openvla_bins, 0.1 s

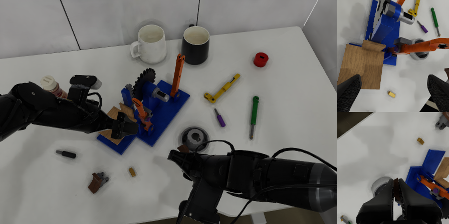R 44 125 586, -31 16 94, -87 -45 -22, 7. L -119 28 622, 56 19 81, 80 13 -59, 100. Camera 687, 0 -50 -86

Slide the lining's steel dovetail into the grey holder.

130 127 127 126 124 141 0 128 128 128 128 128 128 255
